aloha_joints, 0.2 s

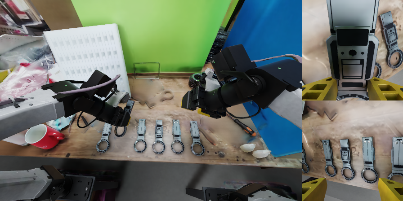R joints 23 80 72 -61 -15 32, 267 -145 193, 21 39 -90, -5 -91 -41, 57. L joints -30 83 56 -44 17 -15, 244 115 108, 12 -41 -91, -32 -88 35, 32. Camera 38 -25 587, 54 6 -84, 8 -100 -2
[-0.524, 1.448, 0.969, -0.766, 0.302, -0.260, 0.34, 0.399, 1.398, 1.255, -1.060, -0.270, 0.552, 0.61]

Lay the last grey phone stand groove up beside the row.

[-0.653, 1.576, 0.965, -0.856, 0.084, -0.657, 0.00, 0.400, 1.199, 0.998, -1.009, 0.081, 0.205, 0.61]
